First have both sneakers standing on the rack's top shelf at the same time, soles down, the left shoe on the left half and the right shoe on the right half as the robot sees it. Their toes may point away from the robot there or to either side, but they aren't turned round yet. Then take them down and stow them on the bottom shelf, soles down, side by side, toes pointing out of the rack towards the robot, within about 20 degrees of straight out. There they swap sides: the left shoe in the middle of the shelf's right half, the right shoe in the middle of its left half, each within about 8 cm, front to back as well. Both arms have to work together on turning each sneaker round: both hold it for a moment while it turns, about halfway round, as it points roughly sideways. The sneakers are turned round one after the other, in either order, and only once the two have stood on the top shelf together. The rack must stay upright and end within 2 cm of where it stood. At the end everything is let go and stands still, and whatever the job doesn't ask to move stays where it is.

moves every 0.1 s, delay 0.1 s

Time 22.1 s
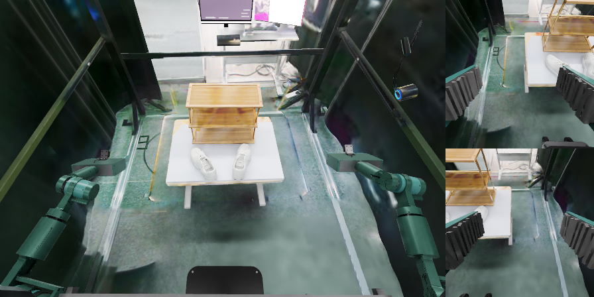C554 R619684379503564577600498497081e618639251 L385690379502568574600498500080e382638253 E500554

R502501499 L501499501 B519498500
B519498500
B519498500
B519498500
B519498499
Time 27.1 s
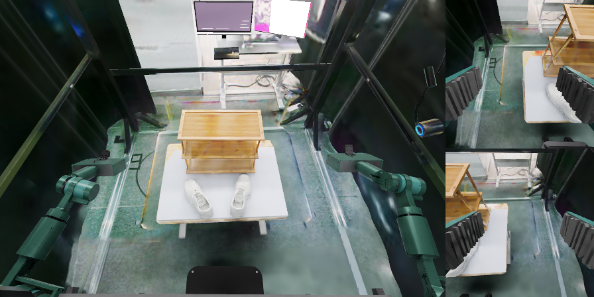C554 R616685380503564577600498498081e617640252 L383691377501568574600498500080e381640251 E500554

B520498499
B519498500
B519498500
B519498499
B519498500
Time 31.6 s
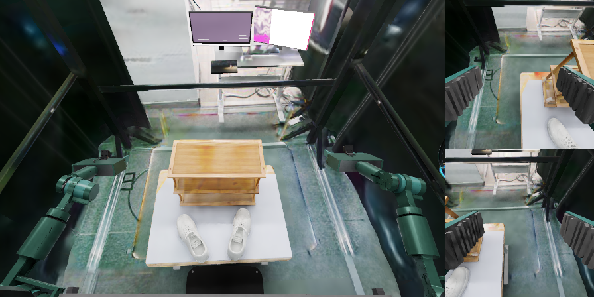C554 R619688378503564577600498498081e618643249 L386694376501568574600498500080e383642250 E500554

B509498500
hold
hold
hold
R500507501e499507501 L500507500e500507500
R500514500e500514500 L500514500e500514500
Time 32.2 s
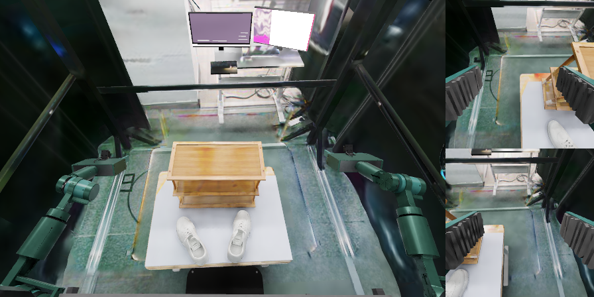C555 R618687377503564577600498498081e618642248 L385692374501568574600498500080e382642248 E500554

R500518500e500518500 L500518500e500518500
R500518500e500518500 L500518500e500518500
R500518500e500518500 L500518500e500518500
R500518500e500518500 L500518500e500518500
R500518500e500518500 L500518500e500518500
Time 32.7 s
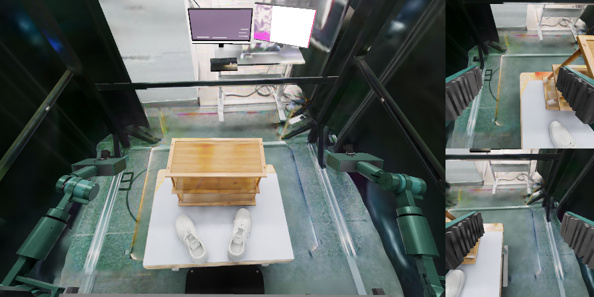C553 R618685383502564577600498498081e618640255 L385691380501568574600498501080e383640254 E500554

R500518500e500518500 L500518500e500518500
R500518500e500518500 L500518500e500518500
R500518500e500518500 L500518500e500518500
R500518500e500518500 L500518500e500518500
R500518500e500518500 L500518500e500518500
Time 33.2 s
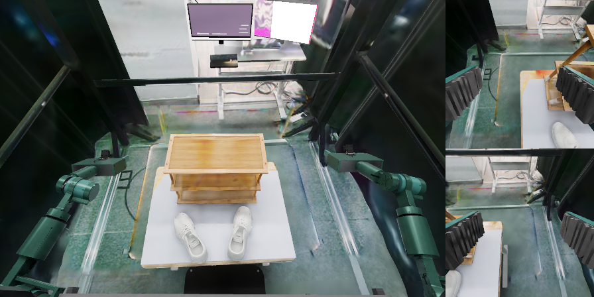C555 R618688377503564577600498498081e617643249 L385694376502568574600498500080e382643250 E500554

R500518500e500518500 L500518500e500518500
R500518500e500518500 L500518500e500518500
R500518500e500518500 L500518500e500518500
R500518500e500518500 L500518500e500518500
R500518500e500518500 L500518500e500518500
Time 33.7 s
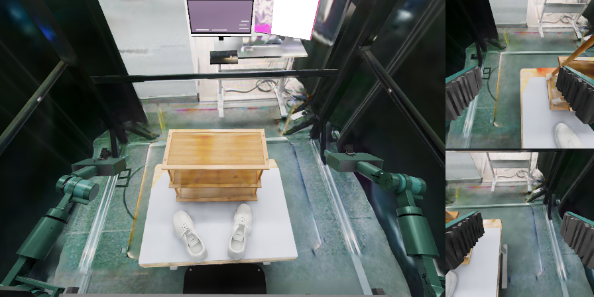C554 R621690378502564577600498499081e622645250 L388696374501568574600498501080e386645248 E500554

R500518500e500518500 L500518500e500518500
R500518500e500518500 L500518500e500518500
R500518500e500518500 L500518500e500518500
R500518500e500518500 L500518500e500518500
R500518500e500518500 L500518500e500518500
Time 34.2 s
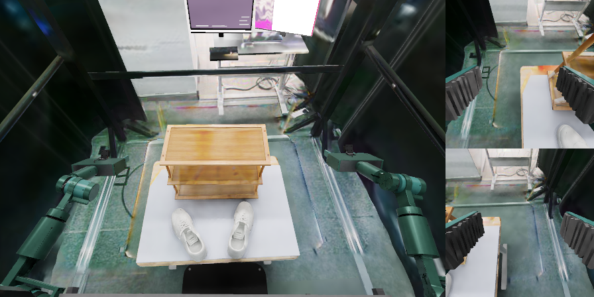C554 R614686378503564577600498497081e612641250 L381692378502568574600498499080e377641252 E500554

R500518500e500518500 L500518500e500518500
R500518500e500518500 L500518500e500518500
R500518500e500518500 L500518500e500518500
R500518500e500518500 L500518500e500518500
R500518500e500518500 L500518500e500518500
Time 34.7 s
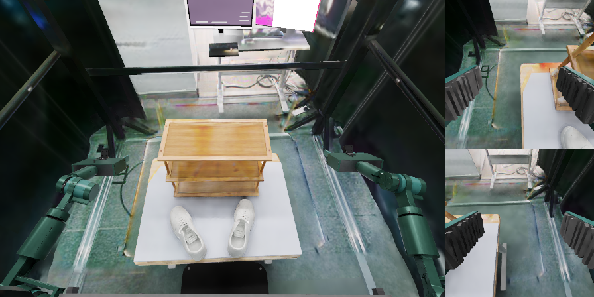C555 R623688372502564577600498498081e623643244 L389693368501568574600498501080e387642243 E500554

R500518500e500518500 L500518500e500518500
R500518500e500518500 L500518500e500518500
R500518500e500518500 L500518500e500518500
R500518500e500518500 L500518500e500518500
R500518500e500518500 L501518500e500518500
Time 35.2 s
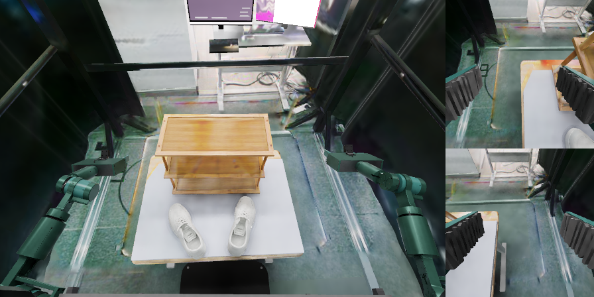C554 R619689375502564577600498498081e619644247 L386695371501568574600498501080e384644245 E500554

R500518500e500518500 L500518500e500518500
R500518500e500518500 L500518500e500518500
R500518500e500518500 L500518500e500518500
R500518500e500518500 L500518500e500518500
R500518500e500518500 L500518500e500518500
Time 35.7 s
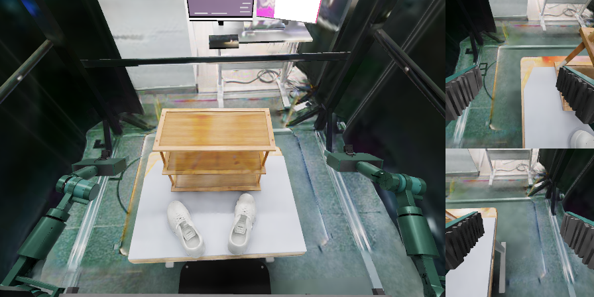C554 R618686378502564577600498498081e619641250 L385692375501568574600498500080e383641249 E500554

R500518500e500518500 L500518500e500518500
R500518500e500518500 L500518500e500518500
R500518500e500518500 L500518500e500518500
R499518500e500518500 L500518500e500518500
R500518500e500518500 L500518500e500518500
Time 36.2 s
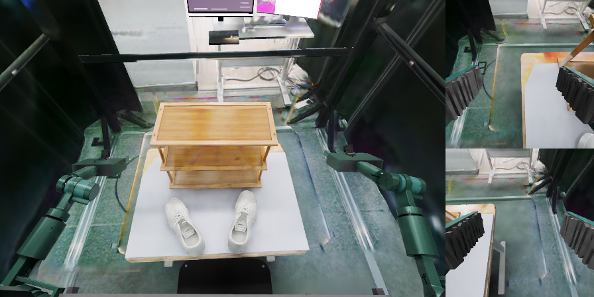C554 R616685380503564577600498498081e615640251 L383691378502568574600498500080e380639252 E500554

R500518500e500518500 L500518500e500518500
R500518500e500518500 L500518500e500518500
R500512500e500512500 L500512500e500512500
R500506500e500506500 L500506500e500506500
R500503500e500503500 L500503500e500503500
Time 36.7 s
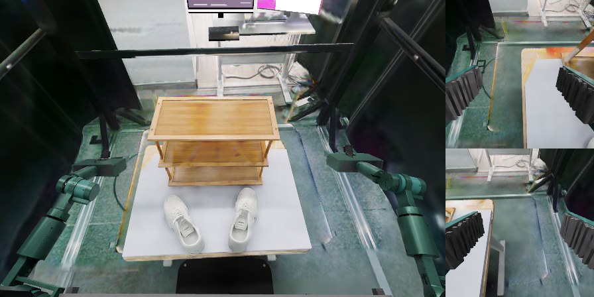C554 R621687376503564577600498497081e620642248 L388693375502568573600498499080e384641249 E500554

R500503500e500504500 L499503500e500504500
R500503500e500505500 L500503500e500505500
R500502500e501506500 L500502500e499506500
R500503500e501505500 L500503500e499505500
R500503500e500503500 L500503500e500503500
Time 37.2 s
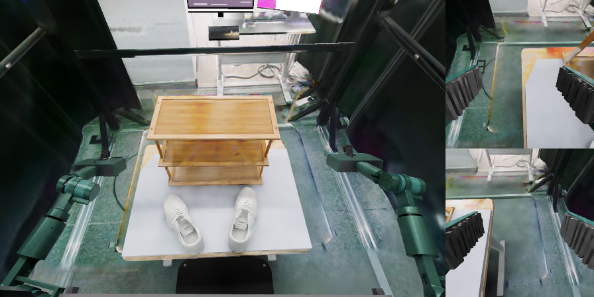C555 R623690374504564577600498496081e620644246 L390695376503568574600498498080e385644250 E500554

R500503500e500504500 L500503500e500504500
R500503500e500505500 L500503500e500505500
R500503500e500506500 L500503500e500506500
R500503500e500505500 L500503500e500505500
R500502500e500504500 L500502500e500504500
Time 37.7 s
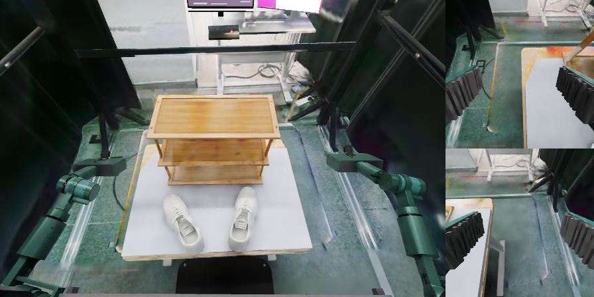C555 R623690374504564577600498496081e620644246 L390696376503568574600498498080e385644250 E500554

R500503500e501505500 L500503500e499505500
R500503500e501506500 L500503499e499506500
R500503500e500504500 L500503500e500504500
Re500502500 L500502500e500502500
Re500502500 Le500502500
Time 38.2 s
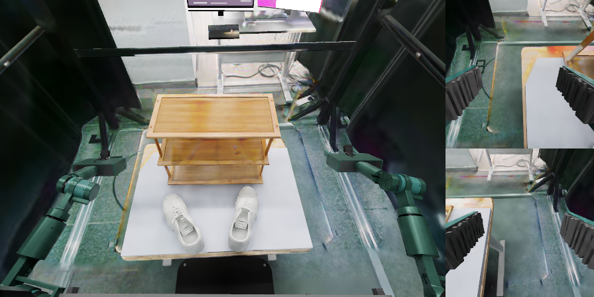C553 R620686379502564577600498498081e620640250 L387691376501568574600498500080e385640250 E500554

Re500502500 Le500502500
Re500502500 Le500502500
Re500502500 Le500502500
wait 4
R490502487498501502500 L504501487498498498500
R480504475495501504500 L509502474496497496500
R469507462493502506492 L515504460493496494492
R463508455492502506492 L518505452491494493492
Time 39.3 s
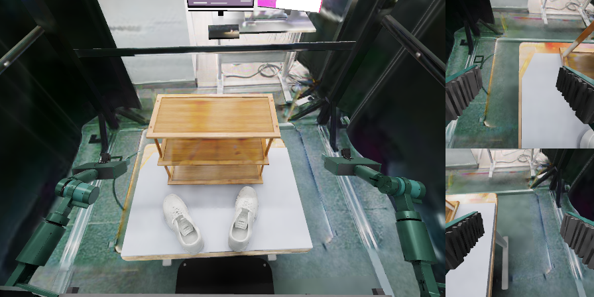C553 R615686372501567574600502497079e615640246 L390691369502570571600494503079e388640245 E500554

R460509452491502507491 L523505450490493492490
R459508452490503508494 L526505450490493491493
R456508454490503508492 L531504453490493491491
R453507457490502508493 L534505455490493491493e515495477
R451507460489502509491 L539505459490493491491e511495482
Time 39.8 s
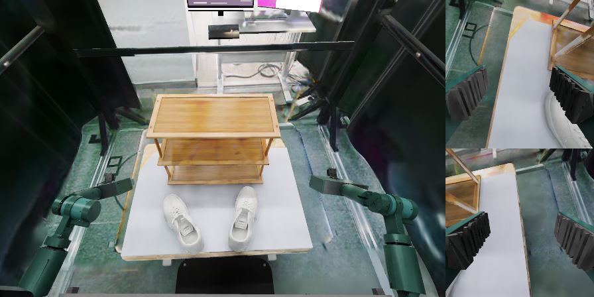C553 R593690348494578562599514491066e599639232 L404693344505581558596480519065e399639231 E500554

R449506463489503509493 L541505461490494492493
R446505467489503509491e480493492 L546503467490494491491
R444505470489503509494e487495496 L547504469490493491493e517496495
R444505474489502508492 L550504474490493491491e512498499
R441504477488503509493 L550504477490494492493
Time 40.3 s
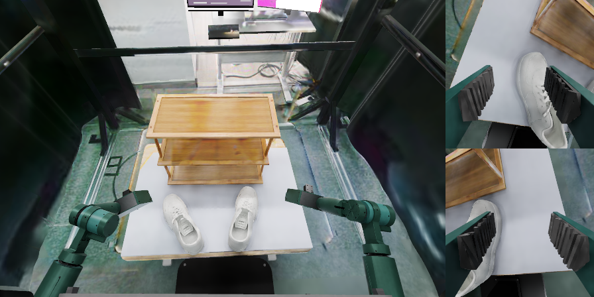C553 R566694330484588545595527482054e585635227 L427695325513589543589470535052e408636225 E500554

R439503480488503510491e480495509 L552504480490494492492
R439502483489503510493e489498512 L554503482491494492494e518498506
R442503484489502509492 L552503483491493492493e510499508
R441502484489503509494 L549503484491494492494
R451501487491502507494e490498513 L540502487493495494494
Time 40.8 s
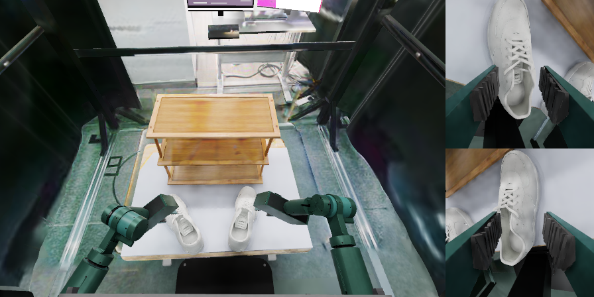C553 R531696318468591525586539468041e572631231 L456698314523593528577465553041e417634227 E500554

R462501490493501506495e500502513 L532501490495497495500e499502508
R481500496497501503500 L516501495498499497500e496503505
R495500499 L504501499
hold
hold
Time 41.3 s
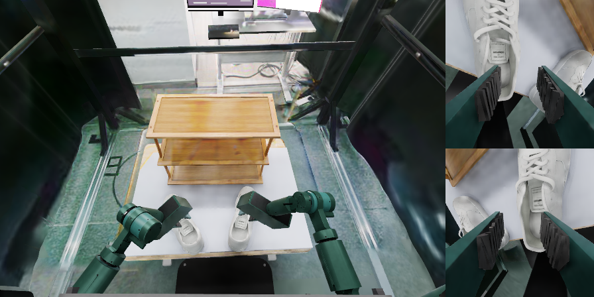C553 R521696315464591519584541464037e570630235 L465698311527593524574464557038e419635229 E500554

hold
R494514502 L501515503
R488528505 L503529505500499501500
R487532505e514509518 L505532506
R488530506e518511521 L506530507e480509519
R491527506 L505525507e476509522
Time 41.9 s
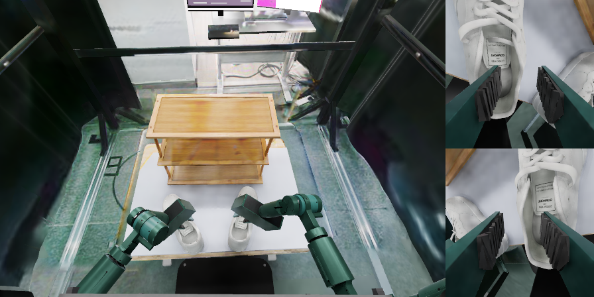C553 R516708317464591519584541464037e573632240 L467710313526594524573465558038e417636233 E500554

R492522506 L504522507
R492519505e512506519 L505519506
R493518504e516507522 L505518505e489504517
R498510504 L503510503e488503513
R500502502 L499503502
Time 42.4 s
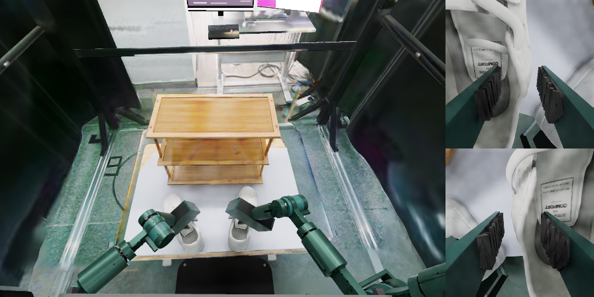C553 R512718319464591519584541464037e578635247 L468720316526594524574465558038e411638240 E500554

hold
hold
hold
R499501500500500499463 L500501500500500500463
R499501500500500499463 L500501500500500500463
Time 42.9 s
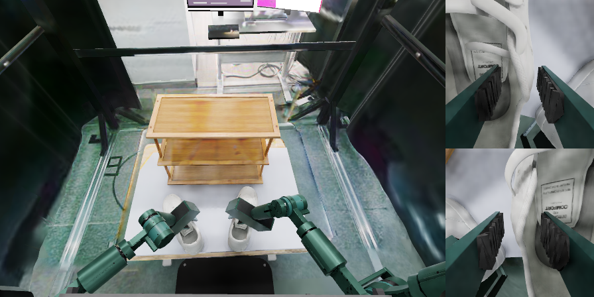C553 R512718319464591519584541464033e578635248 L468720316526594524574465558033e410638241 E500554

R500500501500500500472e509503507 L500500500500500500472
R500501500500500500484e509503506 L500500501500500500484e492502506
R501501500500500499489 L500501500500500500488e489502508
R500499500500500500489 L499500500500500500488
R501480498500499500489e516505506 L498480498500503500488
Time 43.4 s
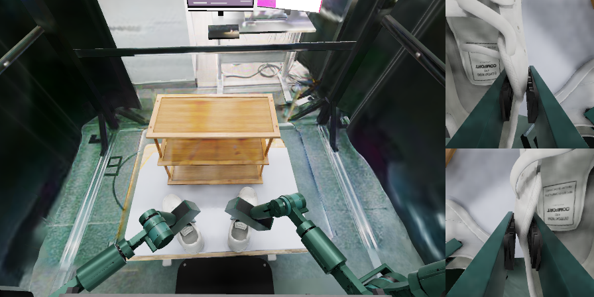C553 R512717319464591519584541464012e580635249 L469719316526593525574465557013e407639243 E500554

R503461497500498500490e519506506 L497461497500506500490
R502447496500494500490 L498447497501509500490e481503514
R501439496500493501490 L500439497501512499490e481503522
R499436496500490502490 L500437497501516499490
R498436497500488502490e508499531 L502435497502518499490
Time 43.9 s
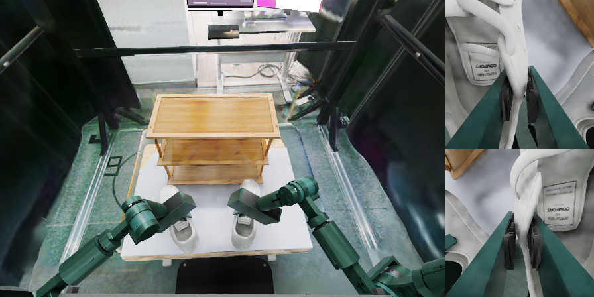C553 R513693318462591515586541471012e584636252 L467695315530593521582464545013e402639248 E500554

R498436497500488501490e506497540 L503435497503518499490
R498435498501488501490 L504435498503519498490
R498435497500487501490 L504436497503519499490e507492547
R497435497500487501490 L504436498503519499490e513488552
R497435498500488501490 L503435498503519499490
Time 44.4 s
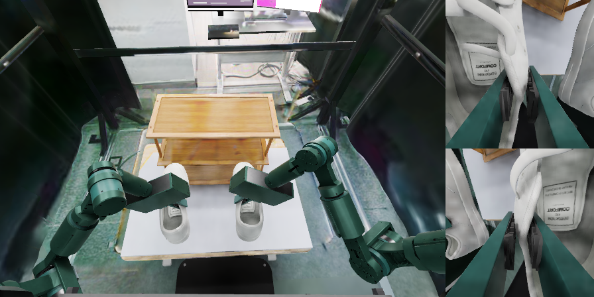C553 R513659316457590506590543491012e582632271 L469661313538592513591460514013e406636266 E500554

R498435498500488502490e489474552 L503434498503519499490
R498435499500488502490e490469554 L503435500503519499490
R500436500501487501490 L503435502503518499490
R500441515501491500490 L504443519503513499490e514457561
R500446530501495499490 L505451535502509500490e498454562
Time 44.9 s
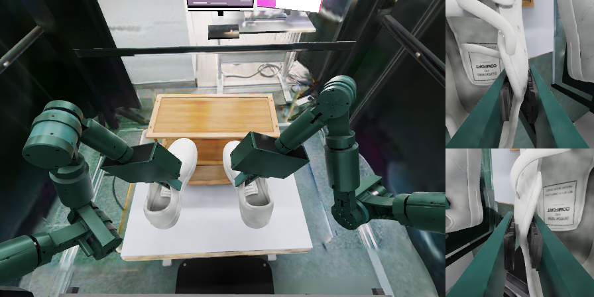C553 R512625316454589495588547511012e574617294 L471628314543590502589457483013e421623292 E500554

R502468548501501498490e507462545 L503471553500501502490
R504487560501506498490e519471538 L504488562499495503490
R507500566501510497490 L503498565499490504490
R506504566500511497490 L503500565499490503490e484472527
R506505566500511497490 L502502565498490503490e487470526
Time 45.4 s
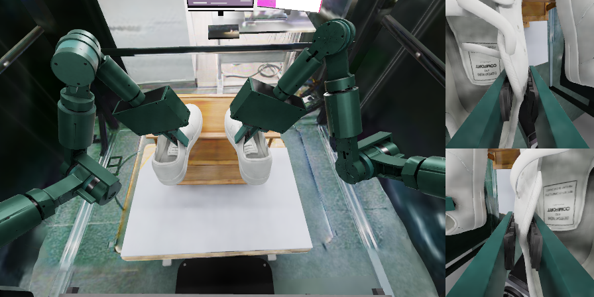C553 R512615344455589499589545505012e575600313 L474617343542591502590459488013e418605314 E500554

R506505566501511497490 L502502566499489504490
R506505565501511497490 L503501564499489504490
R506504565501511497490 L502500563499490503490
R506502554501509497490 L501499553499492502490
R505501543501507498490 L500498543499493502490
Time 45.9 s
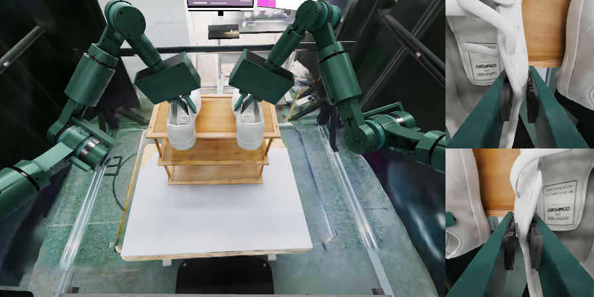C553 R513618376459591507590541490012e576586322 L477619375537593505593463505013e417588324 E500554

R504500523500505499490 L499498523500496502490
R504498507 L498497507
R504500502 L497500502
R503500502 L496500502
R503500502 L497500502
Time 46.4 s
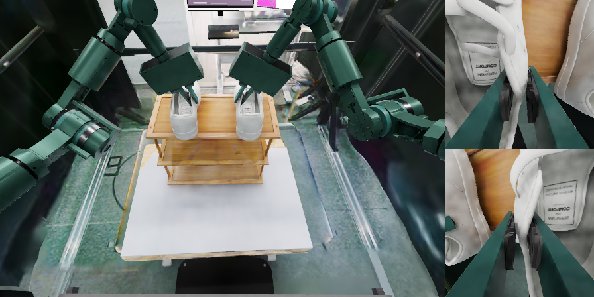C553 R514618384460591509590541486012e576580324 L477619383535593506593464509013e420580327 E500554

R503500502 L497500502
R502500501 L497500501
R502501501
hold
hold
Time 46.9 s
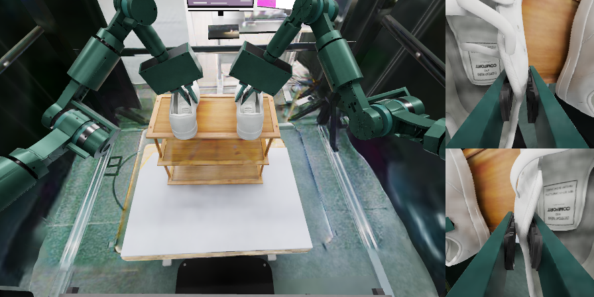C553 R514618385461591509590540485012e576580325 L477619383535594507593465510013e419581327 E500554

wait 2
R501506499 L500506500
R501511499501499500490 L500513500499499499490
R501513499 L499515501
R501513499 L499514501
R501508500 L499508500
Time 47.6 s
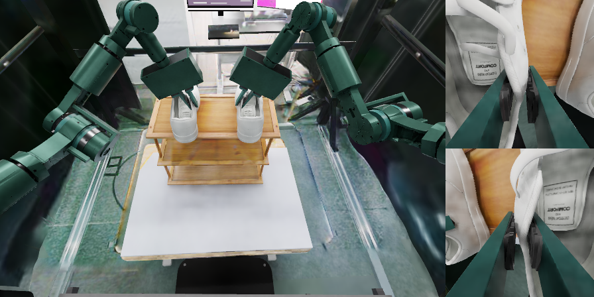C553 R515622384461591509590540486012e577582324 L477624383535593506593464511013e419583326 E500554

R500503500 L500502500
hold
hold
R501500500500500500525 L499500500500500500524
R501499500500500500525 L499500500500500500524
R501498500500500500519 L499498500500500500519
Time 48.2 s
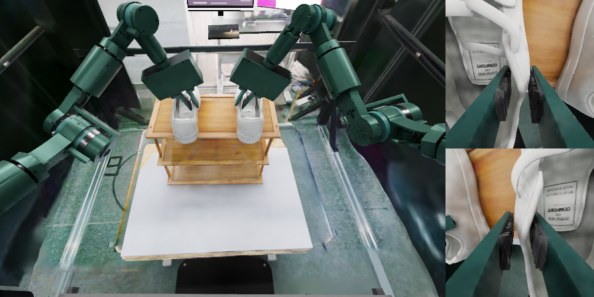C553 R515622384460591510590541486028e577583324 L477624384536593506593464511029e418584326 E500554

R501497500500500500508 L499497499500500500507
R507486498 L500498496504501502500
R512474496 L501501493507502504500
R517462489 L501503490509503506500
R520456482 L501503489511504507500
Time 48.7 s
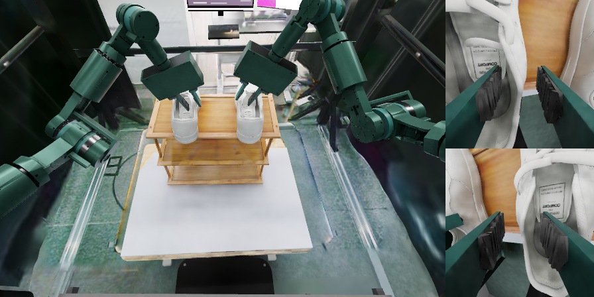C553 R519612382460591510590541487036e579582325 L477623382532594515594467504037e418588324 E500554

R515469472 L501503489512504507500
R508484465 L501503488511504507500
R503495478 L501504488511504507500
R501500494 L502505488511504507500e495513493
L501514489507503505500e493514493
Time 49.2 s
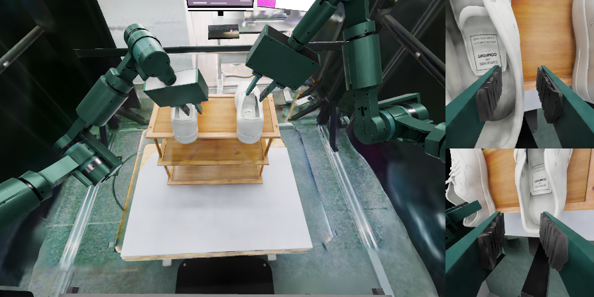C553 R524602372460591511590541487036e580583325 L478624376521592533598481491037e418596320 E500554

L499521491504501503500
L499514495
L500504498
hold
hold
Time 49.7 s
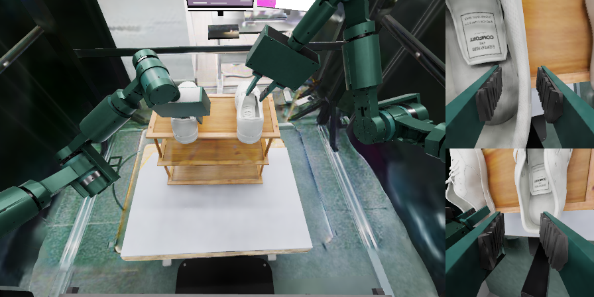C553 R524602372460591511590541487036e581585324 L477631373518592535598484489037e416601317 E500554

R501502485501496501500 L500501500499500499464
R502504470502492502500 L500501500500500500464
R503507458503489503500 L500500500500500500473
R504508452504488504500 L500501500500500500485
R505511449504486505500 L500500500500500500488
